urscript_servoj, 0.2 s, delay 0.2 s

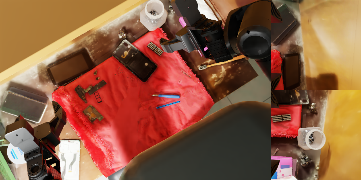R joints 12 -23 -5 -134 -60 82 -37, 365 -245 142, 54 4 -84, 12 -99 4, 94. L joints 33 8 3 -138 5 45 -5, 374 224 153, 81 -13 -57, -14 -99 2, 94. Camera 157 24 919, 14 -9 -99, -53 -85 0
servoj([0.2014, -0.4014, -0.0859, -2.3442, -1.0471, 1.4374, -0.6527]) # right
rq_move(0) # right
servoj([0.5790, 0.1460, 0.0446, -2.4046, 0.0937, 0.7834, -0.0871]) # left
rq_move(0) # left

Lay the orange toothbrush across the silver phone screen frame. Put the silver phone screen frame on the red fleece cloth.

servoj([0.3568, -0.2279, -0.1791, -2.4156, -1.0372, 1.3444, -0.7802]) # right
rq_move(107) # right
servoj([0.6412, 0.2077, 0.0671, -2.4279, 0.1538, 0.7640, -0.0796]) # left
